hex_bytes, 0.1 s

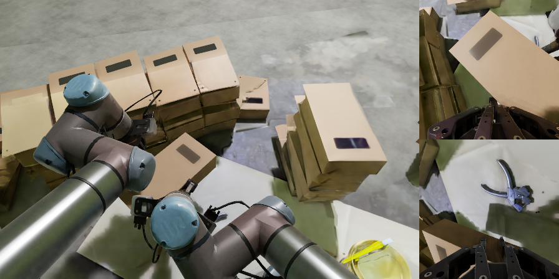R -85 695 296, -10 86 49, -56 36 -74, 30. L -185 685 417, 20 98 6, 2 6 -100, 1. Camera 871, 0 81 58, 100 0 0

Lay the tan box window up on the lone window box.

80779D79B7EA7F47E6A8884A7F47987F08107D8FF2
